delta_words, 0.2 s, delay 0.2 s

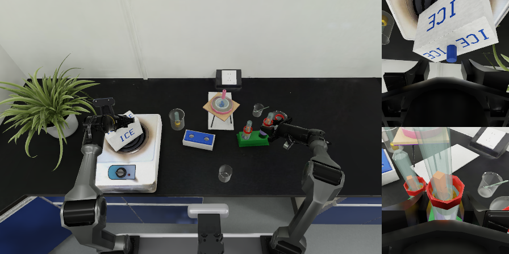R 335 867 612, -62 46 63, 71 -1 70, 38. L -310 742 551, -3 77 64, -100 3 -9, 49. Camera 998, -1 82 57, 100 2 0

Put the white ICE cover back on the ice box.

R right 2 down 31 ccw 1 tipright 1 close 38 L left 5 up 9 away 1 tipaway 2 tipleft 2 open 1
